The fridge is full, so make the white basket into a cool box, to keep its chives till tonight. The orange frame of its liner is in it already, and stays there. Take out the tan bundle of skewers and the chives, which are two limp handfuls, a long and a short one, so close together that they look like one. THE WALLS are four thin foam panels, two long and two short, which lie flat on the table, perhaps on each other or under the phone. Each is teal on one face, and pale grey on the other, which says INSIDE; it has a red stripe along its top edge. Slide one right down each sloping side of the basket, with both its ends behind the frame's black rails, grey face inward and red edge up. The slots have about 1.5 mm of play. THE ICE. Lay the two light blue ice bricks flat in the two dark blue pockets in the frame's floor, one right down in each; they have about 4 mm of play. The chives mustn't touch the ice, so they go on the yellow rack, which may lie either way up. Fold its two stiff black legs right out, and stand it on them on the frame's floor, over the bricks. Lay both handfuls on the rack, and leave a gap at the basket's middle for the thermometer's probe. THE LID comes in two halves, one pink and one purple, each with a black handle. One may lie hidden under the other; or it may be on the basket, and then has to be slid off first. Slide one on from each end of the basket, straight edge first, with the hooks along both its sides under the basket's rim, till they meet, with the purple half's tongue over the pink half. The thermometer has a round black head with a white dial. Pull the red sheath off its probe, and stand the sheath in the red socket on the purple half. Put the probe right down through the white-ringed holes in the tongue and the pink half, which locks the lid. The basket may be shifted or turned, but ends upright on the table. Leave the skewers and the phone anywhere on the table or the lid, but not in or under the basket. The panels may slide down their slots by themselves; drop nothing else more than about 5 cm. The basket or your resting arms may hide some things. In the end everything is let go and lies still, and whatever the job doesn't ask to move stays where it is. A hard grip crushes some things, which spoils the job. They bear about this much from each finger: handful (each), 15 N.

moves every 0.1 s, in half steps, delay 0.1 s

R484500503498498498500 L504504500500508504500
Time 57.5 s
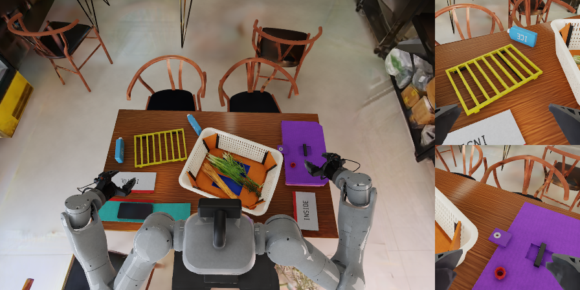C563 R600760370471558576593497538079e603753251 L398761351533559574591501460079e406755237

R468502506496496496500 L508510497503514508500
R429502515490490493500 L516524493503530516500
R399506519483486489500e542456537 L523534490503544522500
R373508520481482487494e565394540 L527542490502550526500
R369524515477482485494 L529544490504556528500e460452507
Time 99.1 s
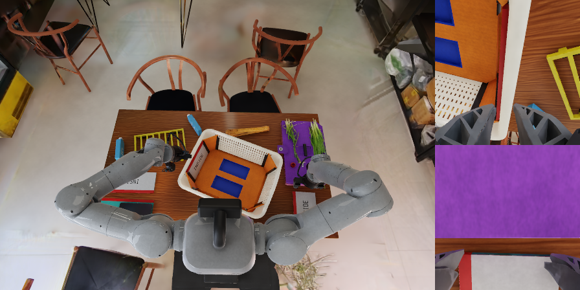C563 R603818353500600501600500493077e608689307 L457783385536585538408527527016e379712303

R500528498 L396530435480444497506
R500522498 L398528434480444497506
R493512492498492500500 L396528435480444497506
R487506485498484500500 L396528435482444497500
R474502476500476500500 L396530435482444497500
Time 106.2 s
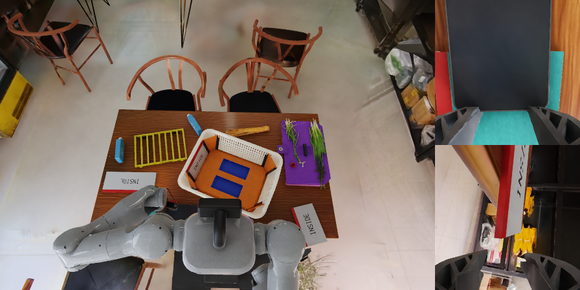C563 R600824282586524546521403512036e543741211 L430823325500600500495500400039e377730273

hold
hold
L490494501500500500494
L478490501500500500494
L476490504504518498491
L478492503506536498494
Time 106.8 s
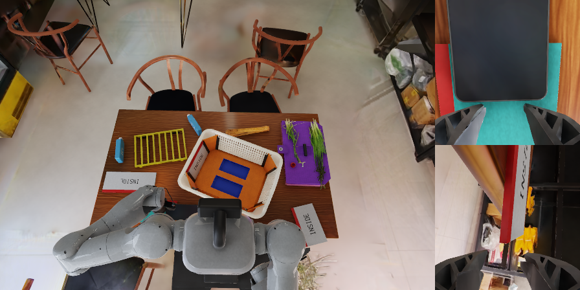C563 R600824282586524546522403511036e543742212 L428821326501600500492500400032e378731269

L486494499504548496494
L494496500506558494500
L494500500506562494495
L494500500506562494500
L492500503508562495495
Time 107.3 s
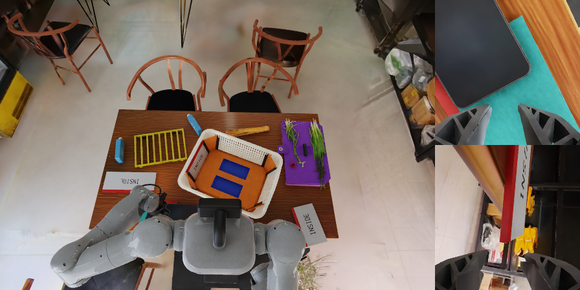C563 R600824282586524546522403511036e543742212 L426820326508600503443507418023e380730261

L492500503508560495500e512514473
L494500500506560494500e512520475
L496500504506560494500
L494500504506562494494
L492498503506562494494e502504500
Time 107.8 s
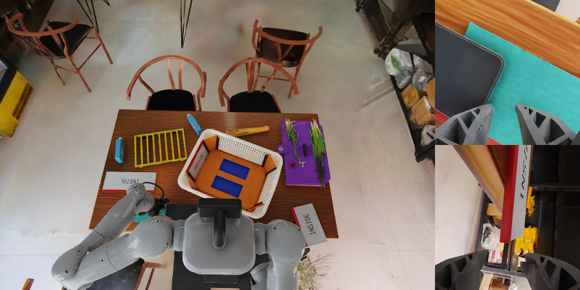C563 R600824282586524546522403511036e543742212 L426820326516599502408516465018e381730257

L494502500506556496495e500504502
L498504504506550496500
L504510500502528496500
L502516496500506500500
L502518496e493490514
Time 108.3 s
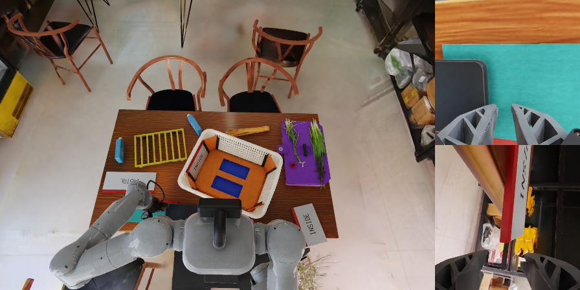C563 R600824282586524546522403511036e543742212 L426821327521598499402521505012e380729261

L500514498e493488516
L490508499499500510509
L486504501499500518509
L484502499501502516516
L486502497501502512512
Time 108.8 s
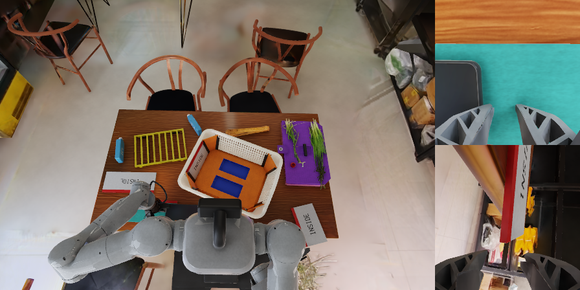C563 R600824282586524546522403511036e543742212 L426823327514599500401514505022e378727265

L484502497499500510516
L486502499499500508511
L484502499500500506515e503512490
L484502499500498504511e505514486
L486502501500498504515
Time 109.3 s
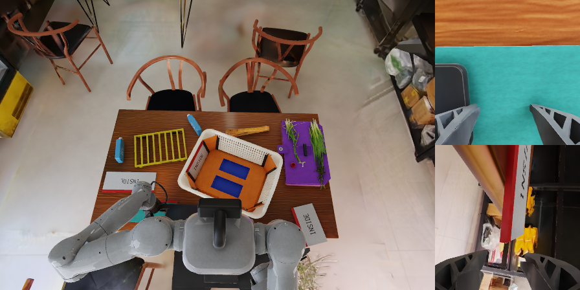C563 R600824282586524546522403511036e543742212 L423823327507600500400507505047e378727265

L484502501500500504511
L482504499500500504515
L482502499500498504511
L480502499498498504514
L482504499498500502510
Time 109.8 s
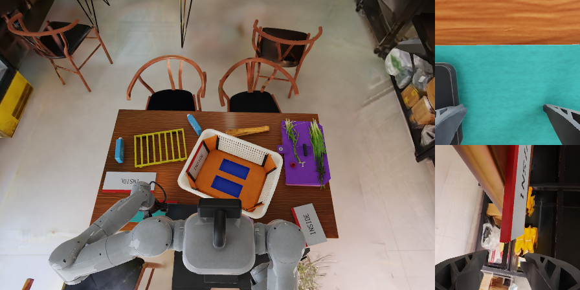C563 R600824282586524546522403511036e543742212 L420823327505600500400505505071e379728264

L486504499500500502505
L490502501
L490502501
L492504499
L494502498
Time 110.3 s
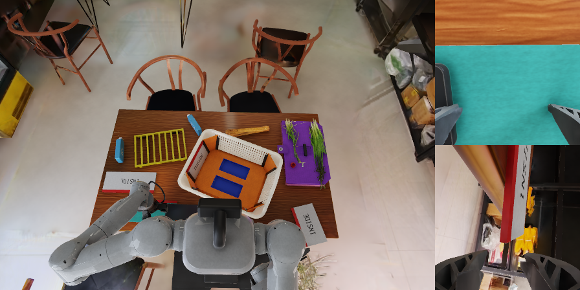C563 R600824282586524546522403511036e543742212 L419823327505600500400505505077e379728263

L494502498
L496502498
L496502498
L496502498
L496502498
L496502498
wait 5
R501500512 L496488498
R499500522 L494472498
R500498538502500500493 L506458536500500498500
R501498548502500500493 L516452567498500496500
R501496544502500500494 L511456604498500498500
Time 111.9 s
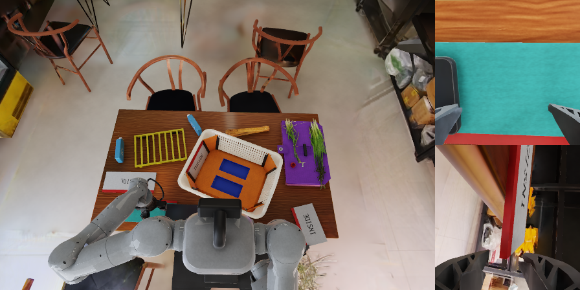C563 R600825286586525545522403512031e544744212 L419818330506600497400506504077e379726266

R498496536 L506464622496500496500
R499498522 L476456618494502496500
R501498512 L478460588494504498500
R500498504 L466462564496502498500
R500498504 L430470527500502504500e520364537
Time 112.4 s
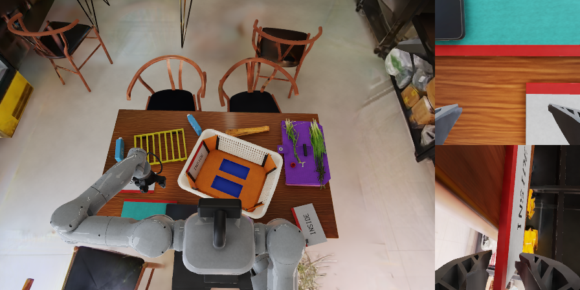C563 R600824292586525545522403511027e544747214 L419808354510599491401510505077e376717292

R500498504 L368468507505498512500e524350502
L340482474511494517500e517366455
L332502439515490521500e522372430
L365512427515490515500e522392436
L405514426511494509500e523416452
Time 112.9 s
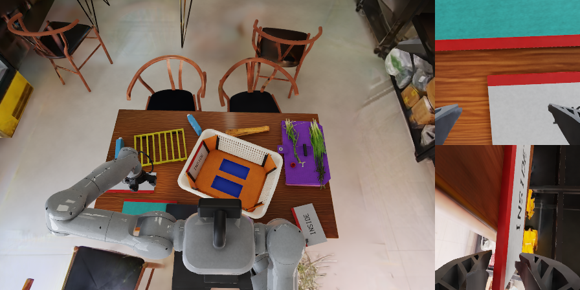C563 R600824292586524545522403511027e544747214 L403808354503600497400503507077e379698295

R500498500500502500486 L453508449504496504500e517450477
R500498500500502500486 L493502478
R500498500500500500492 L506498498
L506500500
R500494498 L506500500
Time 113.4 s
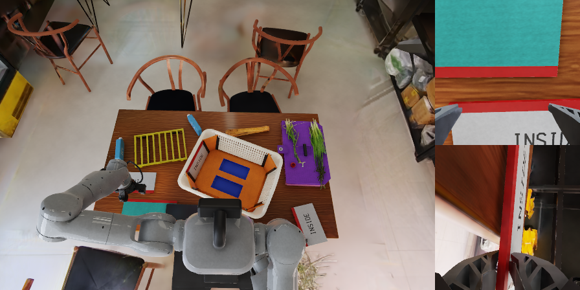C563 R600824292586524545522403511013e544747214 L393810346500600500400500505077e382688290

R500488498 L506500500
R500474498500500500494 Le509484515
R500462498500500500494 Le511480519
R500466498498500500492e489472489
R498474496498500500494e487476491
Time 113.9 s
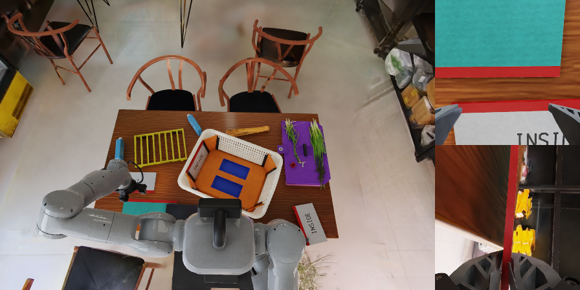C563 R600818293586524546522403511006e544744212 L394810346500600500400500505077e383686292

R502484494500502500495
R502494496500502500495
R502498496500502500495
R502498496
R502500496
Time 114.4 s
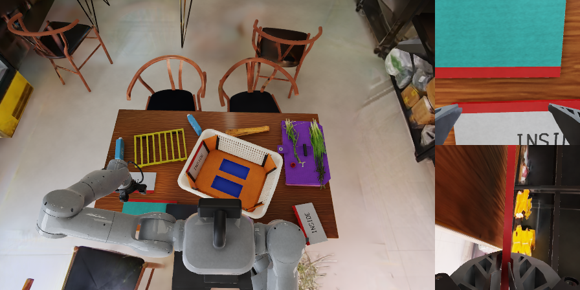C563 R599816293586524545522403511006e543741211 L394810346500600500400500505077e384686292

R502500496
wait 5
R501488508
R501476516
R496446536504484502495
R489424549508470501495
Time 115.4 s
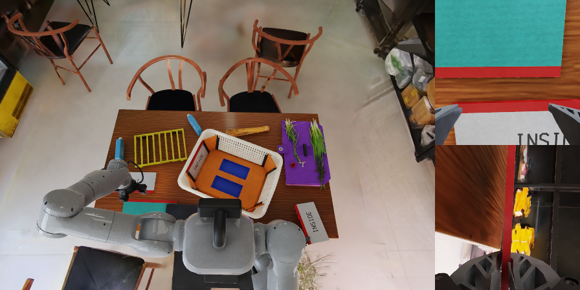C563 R600812294585524546522403511006e545738211 L394810346500600500400500505077e384686293

R483416549508452505495
R479418547508438507495
R481420543505434508495
R481424541501434508495
R484434539496432504495
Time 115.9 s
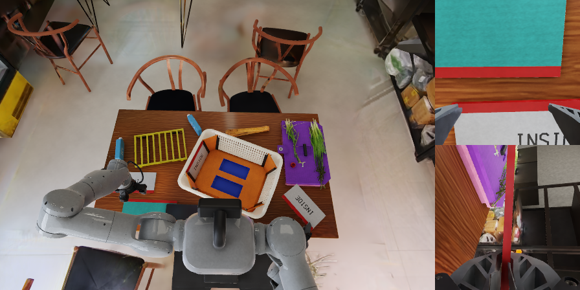C563 R595791308552523582523404513006e566712211 L394810346500600500400500505077e384686293

R488446535492432501495
R492444533488434493495
R494436530485436487495
R490426533481436483495
R488418535479438479495
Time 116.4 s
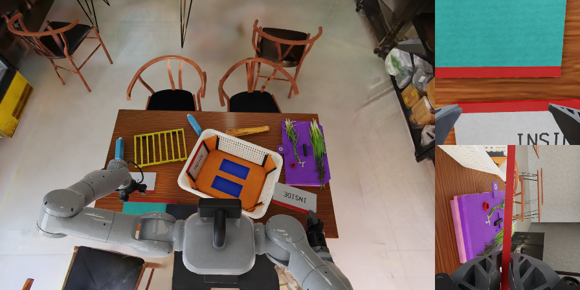C563 R592774317498530595509405530006e580682226 L394810346500600500400500505077e384686293

R482426537473440482495e479398584
R479436539469442482495e480410589
R471452546465442482495
R467460550465444482495
R462476565463444482495
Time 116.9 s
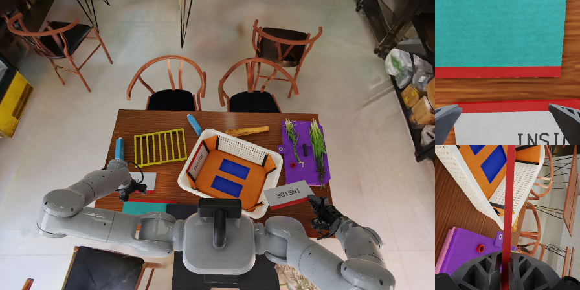C563 R586757328458555572475417549006e576660247 L394810346500600500400500505077e384686293

R463490579459446483495
R456514589457450481495
R456534595454454475495
R445550582454454473495e453488701
R442556570456452473495e432508691
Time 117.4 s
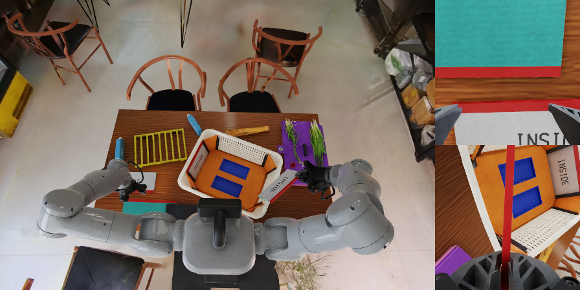C563 R576757350449582525440445557006e575652283 L394810346500600500400500505077e384686293

R458558559464452474495
R474554558472452476495
R491538541483466483495
R508532524489478483495
R509514509495490492495
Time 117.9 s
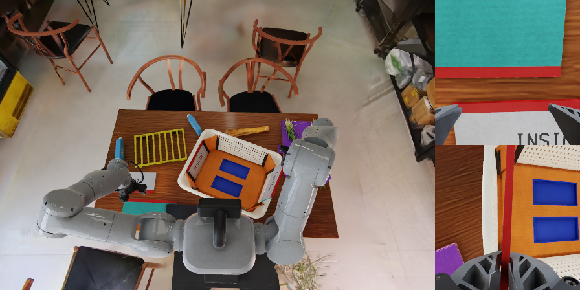C563 R568769364464593488413472540006e557658319 L394810346500600500400500505077e384686293

R500504504
hold
hold
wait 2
R500510502502500500495
R496520502504498500495
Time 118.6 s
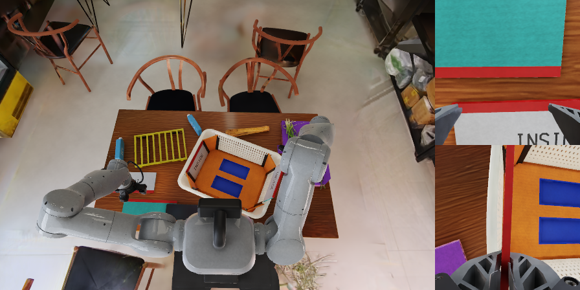C563 R568770365466593486411473538006e555660322 L394810346500600500400500505077e384686293

R494524500
R494524498
R500516498e485512517
R506508494e485510513
R514506493
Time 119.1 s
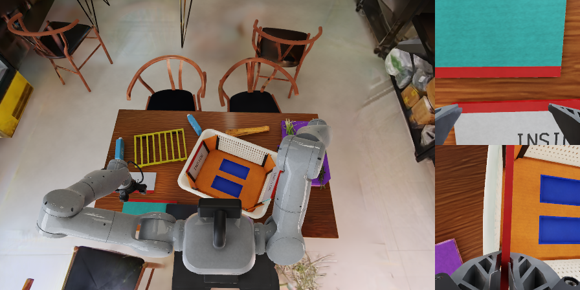C563 R567774365466593488411472536006e553662325 L394810346500600500400500505077e384686293

R514506493
R508506495
R502508498
R498514500e481514517
R498516500e477516520
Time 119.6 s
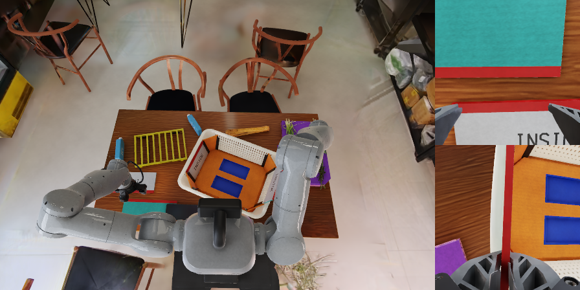C563 R569776365466593488411473536006e553663326 L394810346500600500400500505077e384686293

R500518498
R498518500
R498512500
R500504498
hold
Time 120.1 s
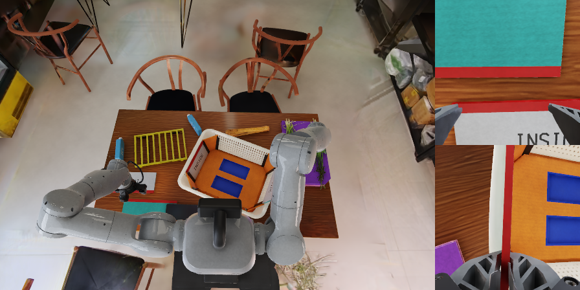C563 R568779365466593487411473537006e550666329 L394810346500600500400500505077e384686293

hold
R498514500
R494526502
R488544503
R486552503
R488548501
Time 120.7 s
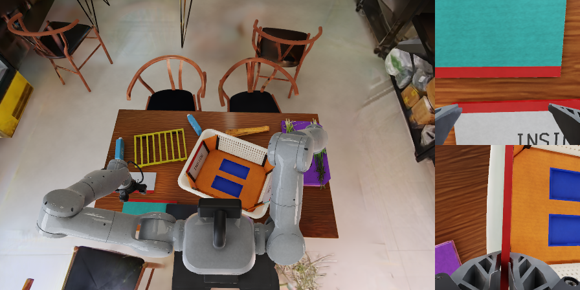C563 R566786366466593488411473537006e549668332 L394810346500600500400500505077e384686293

R490538501
R494520500500500500514
R498506500500500500511
R500500500500500500508
hold
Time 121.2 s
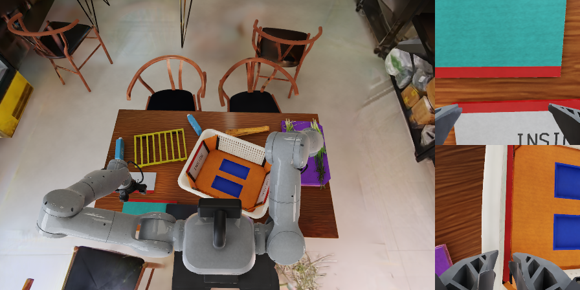C563 R565792366467593488411473537016e548672336 L394810346500600500400500505077e384686293

hold
hold
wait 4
R502486502 L498510500
R504472502 L498520500
R513438511504508502500 L496544498
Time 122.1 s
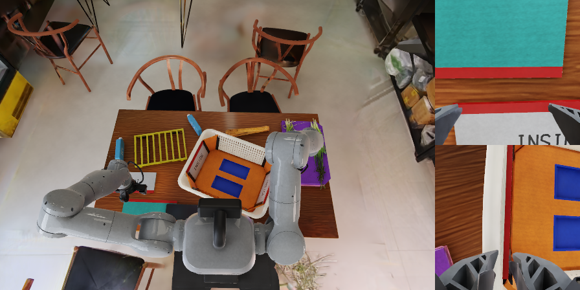C563 R565790366467593487411473537016e548671335 L394811346500600500400500505077e383687293

R519412519506516502500 L496562498
R524426531510540499500 L498554496e487540519
R525450538514560499500 L498538500e495526516
R530468528502564502500 L496528500
R532474528494564504500e577460453 L498524498
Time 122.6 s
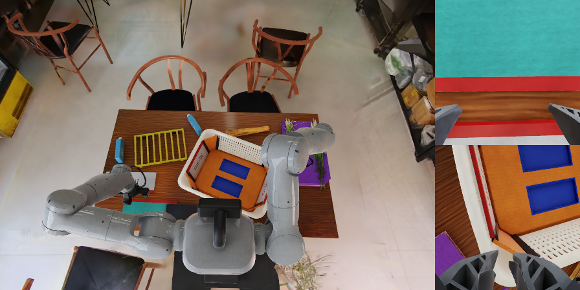C563 R570775372464593504428470562016e546665329 L394822346500600500400500505077e380695296

R520470537489564515500 L495512488500494502500
R519468539481568521500e612486459 L492504474500488502500
R526464536472572526500e589508484 L489500457498484500500
R532462534466576530500e582520495 L487500447498480500500
R534464530464574532500e592526492 L488500441498476500500
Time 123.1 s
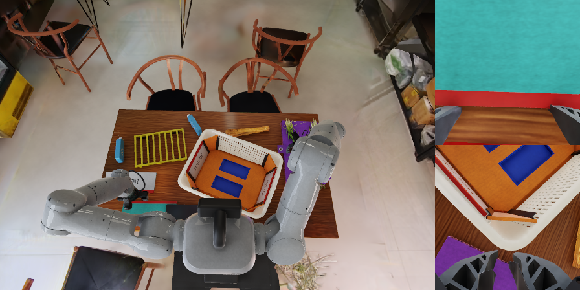C563 R577771379462592512467475591016e563662322 L392824340500600501400500495077e381694295

R532466526466570534500e597532488 L490500439498472500500
R519472521476550528500e579526487 L494500440498470500500
R513486515489524515500 L496502440498470500500
R505496510496510506500 L499502448498476500500
R502500504 L499500458498482500500
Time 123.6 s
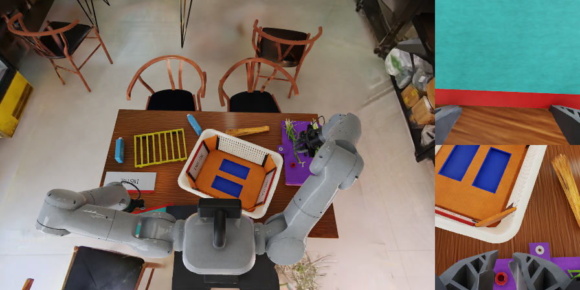C563 R583765384451586511510493599016e578666320 L391824326500600500405500470077e383687294

L501500478500492500500
L499500492
hold
hold
hold
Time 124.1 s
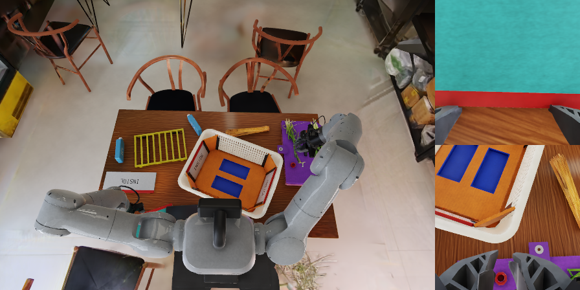C563 R583765384450586511511493599016e578667320 L391824322500600500406500465077e385684293

hold
L500486504
L501472510
L499448488510490495500
L500430462521480491500
L491438418529466486493
L491452394539456481493
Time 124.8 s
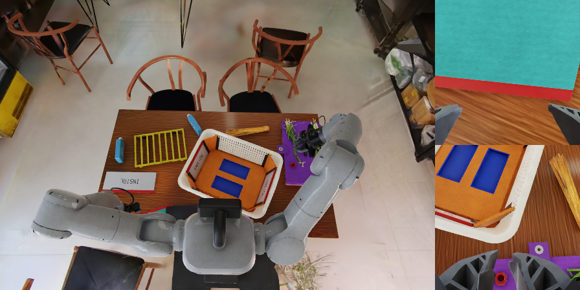C563 R583765384450586512511493599016e579667320 L391813319505599513410510457076e391673288

L489470388541450479490
L490480400541450479494e487516457
L488492415541452479492e465544458
L487502419539452479494
L487512429541452477492
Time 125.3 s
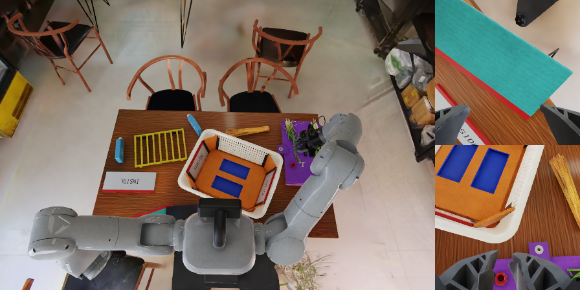C563 R583765384450586512511493599016e579667320 L389805298510583555440549437062e391674275

L488518439543454477494
L491526448543454479492
L493534456543454479494
L498544470543456477492
L497552482545456477494
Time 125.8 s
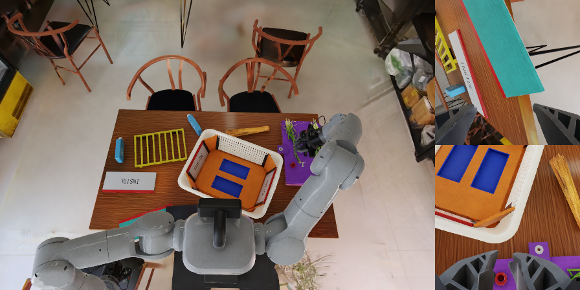C563 R583765384450586512511493599016e579667320 L386809285493553584479582447049e383702258

L496566500547456479490e576616349
L499576514547456479492e601626357
L495558522533468488493
L495538520520482493500
L499518508508494497500e531528478
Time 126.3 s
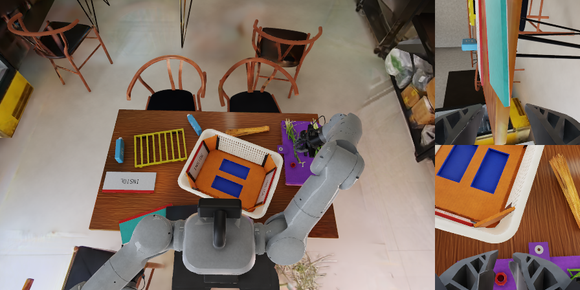C563 R583765384450586512511493599016e579667320 L385823286470526592507597475035e397727233

L498506502e519506483
L492500499
hold
hold
hold
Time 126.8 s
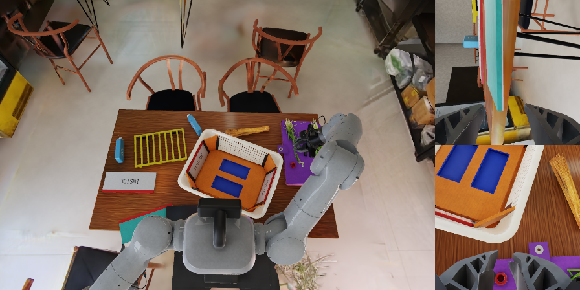C563 R583765384450586512511493599016e579667320 L385825287468524592507597478035e401731230

L501500510
L501500520
L502496536500500498493
L501496544498500498493e511492489
L503496540500500500494e517494483
L496492528
